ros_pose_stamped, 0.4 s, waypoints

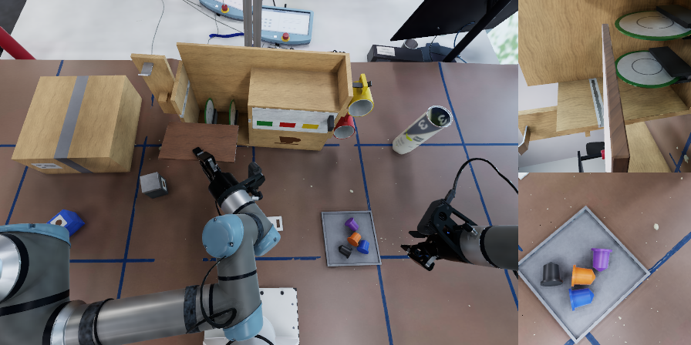R 237 -422 153, 11 13 -98, 75 -66 0, 43. L 484 144 192, 80 58 -14, -18 2 -98, 7. Camera 196 -10 811, 34 -2 -94, -2 -100 2
right_pose: {position: {x: 0.2369, y: -0.4224, z: 0.1531}, orientation: {x: -0.907, y: -0.412, z: -0.080, w: 0.037}}
right_gripper: {position: 0.0432}
left_pose: {position: {x: 0.4839, y: 0.1437, z: 0.1916}, orientation: {x: -0.649, y: 0.382, z: -0.264, w: 0.602}}
left_gripper: {position: 0.0070}

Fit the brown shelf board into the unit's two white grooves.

right_pose: {position: {x: 0.2371, y: -0.4225, z: 0.1531}, orientation: {x: -0.907, y: -0.412, z: -0.080, w: 0.037}}
left_pose: {position: {x: 0.4861, y: 0.1080, z: 0.1742}, orientation: {x: -0.633, y: 0.312, z: -0.310, w: 0.637}}
left_gripper: {position: 0.0000}
